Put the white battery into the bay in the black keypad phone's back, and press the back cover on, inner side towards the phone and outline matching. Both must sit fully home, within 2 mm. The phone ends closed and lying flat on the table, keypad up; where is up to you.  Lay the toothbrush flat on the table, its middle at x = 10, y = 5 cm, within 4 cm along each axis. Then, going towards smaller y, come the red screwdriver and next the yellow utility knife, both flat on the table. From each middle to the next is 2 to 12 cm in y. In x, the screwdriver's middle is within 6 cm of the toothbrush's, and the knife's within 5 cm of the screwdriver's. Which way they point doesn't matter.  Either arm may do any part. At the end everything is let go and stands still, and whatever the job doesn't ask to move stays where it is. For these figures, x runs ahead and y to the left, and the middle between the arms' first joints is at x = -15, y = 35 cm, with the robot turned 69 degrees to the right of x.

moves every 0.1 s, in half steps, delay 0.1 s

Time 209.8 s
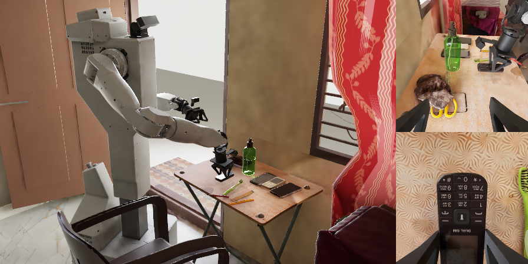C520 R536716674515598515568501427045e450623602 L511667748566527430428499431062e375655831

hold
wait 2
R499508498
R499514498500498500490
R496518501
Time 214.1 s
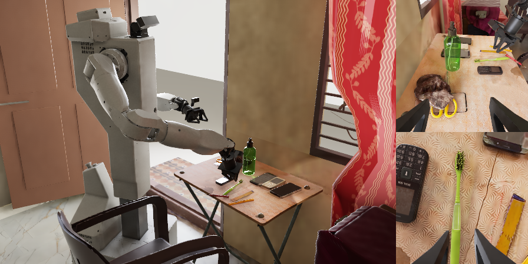C520 R545711652522592532584499445026e440623594 L511667748566527430428499431062e375655831

R496516499
R501504502
Re497508503
hold
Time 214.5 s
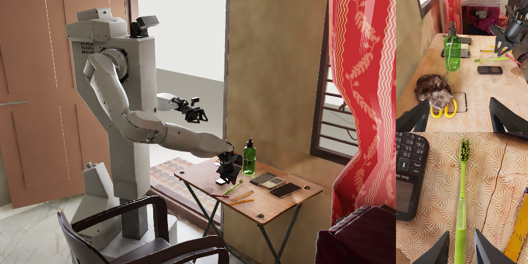C520 R544714651520593531583500445026e440625595 L511667748566527430428499431062e375655831

hold
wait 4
R497512499
R496524499500502500500
R494524502
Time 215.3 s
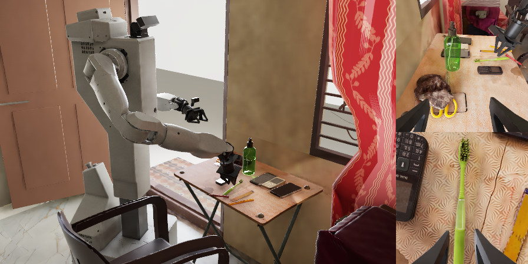C520 R544715651521593531583500445026e439626595 L511667748566527430428499431062e375655831

R495522504
R499518504500502500500
R503516501
R499514503
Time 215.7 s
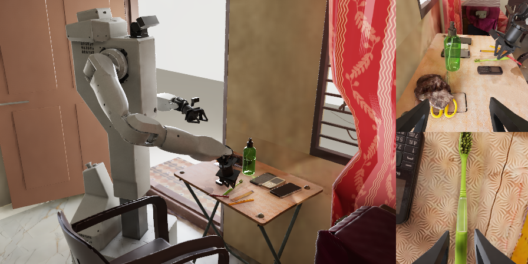C520 R543719651521593531583500444026e439628596 L511667748566527430428499431062e375655831

R499514503e495518508
R501514504e495518510
R498516505
R498514505
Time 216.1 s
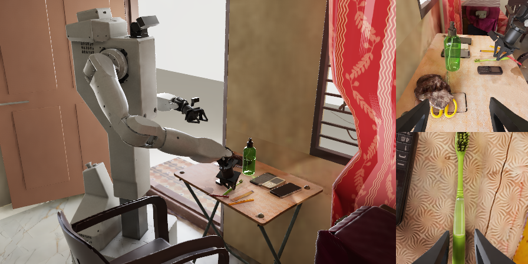C520 R544721651522593530582499443026e438630597 L511667748566527430428499431062e375655831

R499506504502500499482
R499504503500502500482
R498502501500502500492
hold
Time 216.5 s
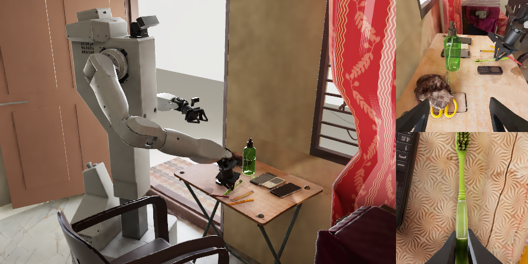C520 R544722652521593531582500443012e438631598 L511667748566527430428499431062e375655831

R498504501
R498504501
R498504501500500500504
hold
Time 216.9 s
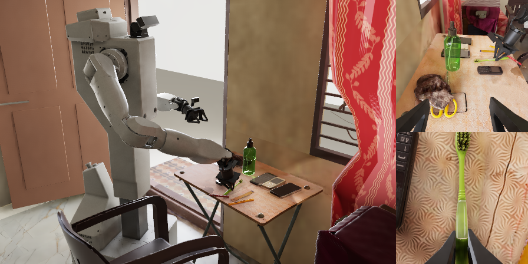C520 R544722652522593531582500443012e438631598 L511667748566527430428499431062e375655831

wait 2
R497476503
R495450508
R490442519
R491444522
R486460537
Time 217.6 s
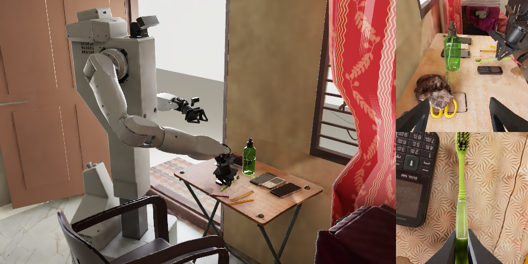C520 R540717655520593530582501443012e436630596 L511667748566527430428499431062e375655831

R476478551502498499500
R469488562
R462496565
R463496567500498500500
